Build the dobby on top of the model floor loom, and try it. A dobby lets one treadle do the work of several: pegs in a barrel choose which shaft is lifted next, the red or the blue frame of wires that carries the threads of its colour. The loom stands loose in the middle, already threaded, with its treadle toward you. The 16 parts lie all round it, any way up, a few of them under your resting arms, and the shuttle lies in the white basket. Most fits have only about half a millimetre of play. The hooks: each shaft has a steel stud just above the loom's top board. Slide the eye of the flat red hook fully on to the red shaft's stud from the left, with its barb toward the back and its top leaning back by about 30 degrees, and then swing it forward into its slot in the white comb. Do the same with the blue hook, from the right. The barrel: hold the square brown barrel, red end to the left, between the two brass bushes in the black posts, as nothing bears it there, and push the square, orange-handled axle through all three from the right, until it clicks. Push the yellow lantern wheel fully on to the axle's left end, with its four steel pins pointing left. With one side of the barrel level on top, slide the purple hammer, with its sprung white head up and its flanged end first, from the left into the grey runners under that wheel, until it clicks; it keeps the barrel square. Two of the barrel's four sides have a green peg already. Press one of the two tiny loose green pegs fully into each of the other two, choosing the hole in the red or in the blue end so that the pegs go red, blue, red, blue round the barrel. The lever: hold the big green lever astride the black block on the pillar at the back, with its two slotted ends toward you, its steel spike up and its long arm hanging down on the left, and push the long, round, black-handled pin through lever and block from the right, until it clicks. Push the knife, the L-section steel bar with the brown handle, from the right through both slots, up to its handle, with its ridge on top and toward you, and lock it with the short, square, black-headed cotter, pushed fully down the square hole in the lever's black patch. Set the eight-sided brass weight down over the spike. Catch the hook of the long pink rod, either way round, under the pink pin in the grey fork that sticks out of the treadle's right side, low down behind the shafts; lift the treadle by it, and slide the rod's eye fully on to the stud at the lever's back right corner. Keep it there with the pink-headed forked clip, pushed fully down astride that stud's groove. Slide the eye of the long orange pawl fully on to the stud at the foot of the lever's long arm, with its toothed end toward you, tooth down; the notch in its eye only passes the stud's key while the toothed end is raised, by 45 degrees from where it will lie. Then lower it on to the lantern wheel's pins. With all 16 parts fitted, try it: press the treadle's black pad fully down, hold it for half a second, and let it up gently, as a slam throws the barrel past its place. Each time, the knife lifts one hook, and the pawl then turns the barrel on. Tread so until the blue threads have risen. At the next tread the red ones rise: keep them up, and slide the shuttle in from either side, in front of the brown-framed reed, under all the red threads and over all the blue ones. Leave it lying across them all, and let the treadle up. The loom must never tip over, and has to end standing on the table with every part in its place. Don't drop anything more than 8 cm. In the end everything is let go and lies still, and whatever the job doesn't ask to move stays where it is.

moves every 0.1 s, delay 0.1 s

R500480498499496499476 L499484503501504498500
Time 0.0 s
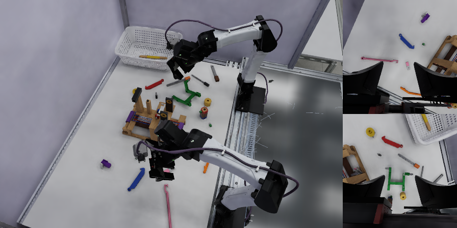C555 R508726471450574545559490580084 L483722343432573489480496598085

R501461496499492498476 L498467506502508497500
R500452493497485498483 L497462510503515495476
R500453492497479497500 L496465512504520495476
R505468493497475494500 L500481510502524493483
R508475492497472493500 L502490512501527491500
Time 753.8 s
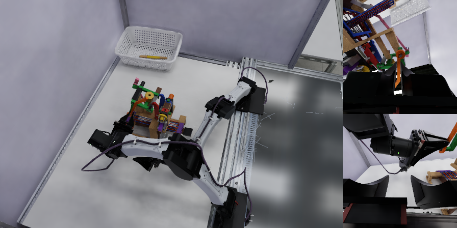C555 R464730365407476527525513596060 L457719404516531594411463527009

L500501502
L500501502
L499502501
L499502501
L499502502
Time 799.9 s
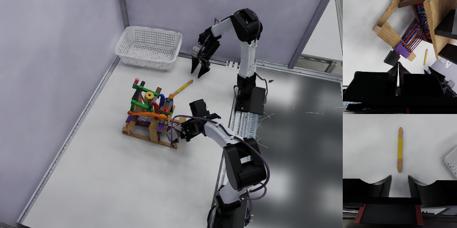C555 R530760497440553441429499571045 L516749403453582532458447574000

R499496496495502502500
R500497496496501501500
R501499496497501500500
R502500497
R503500497
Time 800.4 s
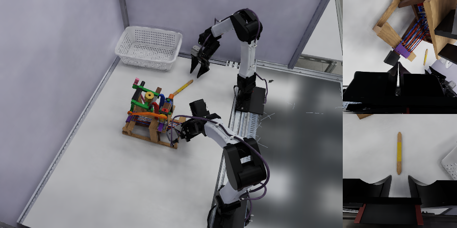C555 R529758496437550440430498572045 L516749403453582532458447574000

R502500499
hold
hold
hold
hold
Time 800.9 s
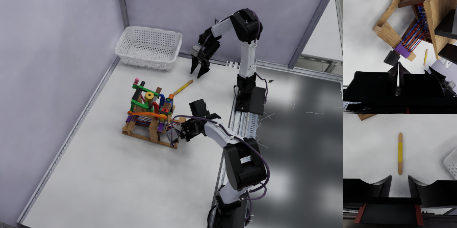C555 R529758495438549439430500572045 L516749403453582532458447574000

R497504498
R494508495
R492511493
R489512495
R489509498
R489508501
R489507501
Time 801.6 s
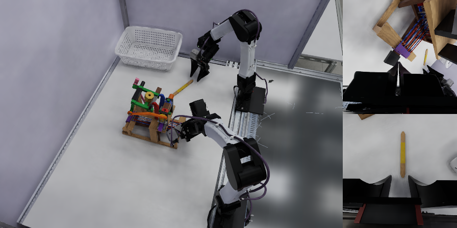C555 R528762492439550439430502571045 L516749403453582532458447574000

R490507501
R490506500
R490506500
R490506500
R490505500
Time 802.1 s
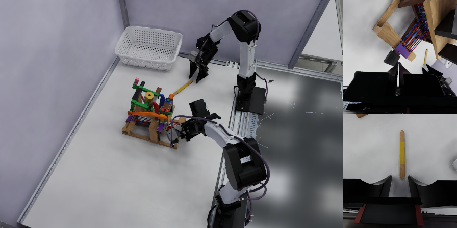C555 R527764491439550439430502572045 L516749403453582532458447574000

R491504501
R492502502
R493501502
R494500502
R494500502
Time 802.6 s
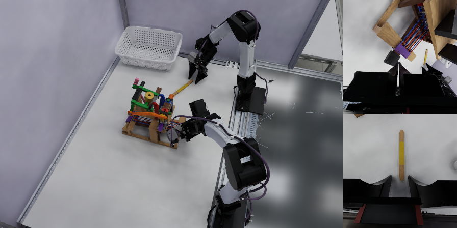C555 R526765491438550439431502572045 L516749403453582532458447574000

R494500501
R495500501
R496500501
hold
hold
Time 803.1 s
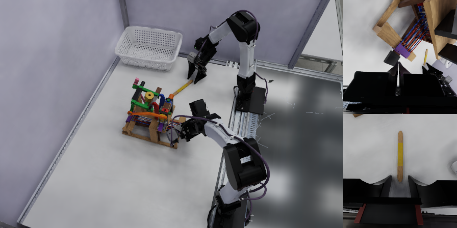C555 R525765491438550440431500572045 L516749403453582532458447574000

hold
R501500500500500500460
R501500500500500500460
R501500500500500500468
R500500500500500500486
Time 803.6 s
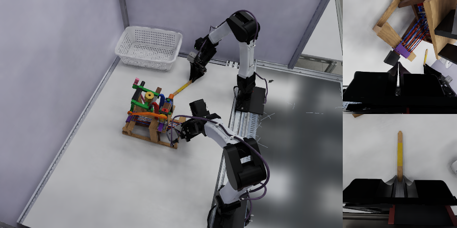C555 R525765491438550440431500572015 L516749403453582532458447574000

R500500500500500500486
R500500500500500500486
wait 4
R501496501
R502492502
R503485504
R504478505
R502466506501498501490
R499455507503496502490
R492451498503488502490
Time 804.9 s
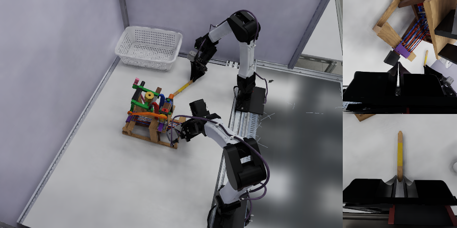C555 R526762491439549438430504571015 L516749403453582532458447574000

R488452487503482501490
R484464475502476500490
R484477464500473498490
R486491460499473496490
R489496463500476495490
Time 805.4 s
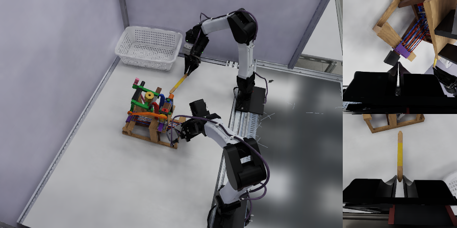C555 R517748485452549427416498554015 L516749403453582532458447574000

R492496470502480497490
R495495476503486498490
R497496482503491498490
R498497486503494498490
R498497489503496498490
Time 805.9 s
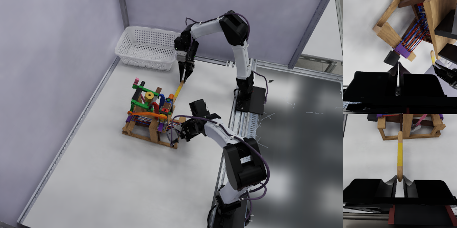C555 R512748472469548418406500535015 L516749403453582532458447574000

R497497492503497499490
R496497494504498499490
R496497495504498500490
R496497495504498500490
R497496495503498500490
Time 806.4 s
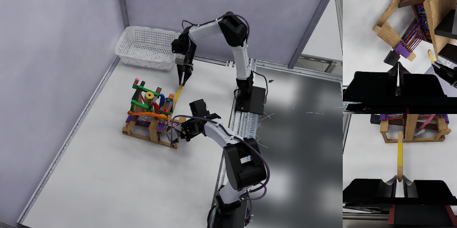C555 R511748468473548416405501531015 L516749403453582532458447574000

R497496496503499500490
R498496499503499500490
R499496501503500501490
R499495502503500501490
R500495502503500501490
